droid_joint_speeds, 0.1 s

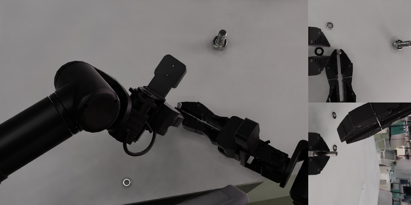R joints -19 -51 63 -98 -42 -13 -3, 476 -65 29, 68 68 -28, 71 -71 0, 9. L joints -80 29 -85 -95 112 60 39, 457 -29 85, 26 -28 -93, -74 -67 0, 18. Camera 158 59 1033, 33 -6 -94, -17 -98 0

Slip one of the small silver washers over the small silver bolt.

[0.00, 0.00, 0.00, 0.00, 0.00, 0.00, 0.00, 1.00, 0.01, -0.01, 0.00, 0.01, -0.04, -0.03, -0.03, 0.89]
